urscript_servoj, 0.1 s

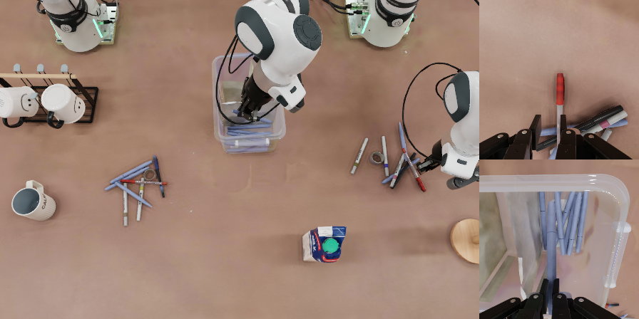R joints -97 -58 133 -57 25 86 -47, 389 33 169, -1 -36 -93, 100 6 -3, 8. L joints 4 18 -1 -133 3 150 -23, 522 564 58, 0 0 -100, 41 -91 0, 25. Camera 860 38 1059, -35 -1 -94, 1 100 -2
servoj([-1.6900, -1.0138, 2.3298, -0.9922, 0.4378, 1.5023, -0.8257]) # right
rq_move(231) # right
servoj([0.0708, 0.3175, -0.0135, -2.3140, 0.0546, 2.6262, -0.3966]) # left
rq_move(182) # left

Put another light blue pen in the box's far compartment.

servoj([-1.7154, -1.1075, 2.3394, -0.9475, 0.4582, 1.5445, -0.7938]) # right
rq_move(255) # right
servoj([0.0527, 0.3737, -0.0045, -2.2787, 0.0409, 2.6426, -0.4093]) # left
rq_move(181) # left
